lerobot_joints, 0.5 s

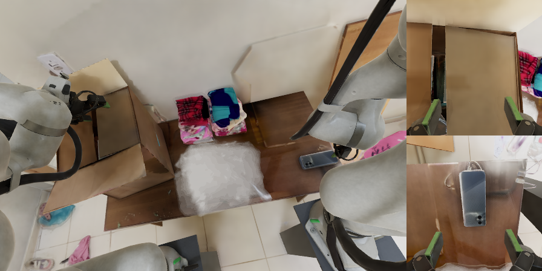R joints -26 11 1 -171 13 182 60, 259 -449 165, 0 0 -100, -99 11 0, 90. L joints 2 -9 10 -140 -34 152 30, 555 384 450, 46 -19 -87, 12 -95 28, 90. Camera -8 2 1003, 51 4 -86, -24 -95 -18
{"right_j1.pos": -26.4, "right_j2.pos": 11.0, "right_j3.pos": 1.5, "right_j4.pos": -170.8, "right_j5.pos": 12.6, "right_j6.pos": 182.0, "right_j7.pos": 60.2, "right_grip.pos": 99, "left_j1.pos": 1.8, "left_j2.pos": -9.2, "left_j3.pos": 9.6, "left_j4.pos": -140.0, "left_j5.pos": -33.6, "left_j6.pos": 152.5, "left_j7.pos": 29.9, "left_grip.pos": 100}

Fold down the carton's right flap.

{"right_j1.pos": -26.4, "right_j2.pos": 11.0, "right_j3.pos": 1.5, "right_j4.pos": -170.8, "right_j5.pos": 12.6, "right_j6.pos": 182.0, "right_j7.pos": 60.2, "right_grip.pos": 99, "left_j1.pos": 0.6, "left_j2.pos": -5.1, "left_j3.pos": 11.8, "left_j4.pos": -137.7, "left_j5.pos": -41.2, "left_j6.pos": 149.6, "left_j7.pos": 36.5, "left_grip.pos": 100}
